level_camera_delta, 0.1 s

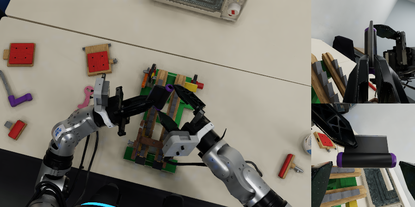R 28 604 166, -66 11 75, 37 -82 45, 80. L -12 613 170, 92 -34 20, 1 -49 -87, 7. Camera 808, 0 97 26, 100 0 0

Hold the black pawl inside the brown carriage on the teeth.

R509498489499500501501 L500500500500500500493
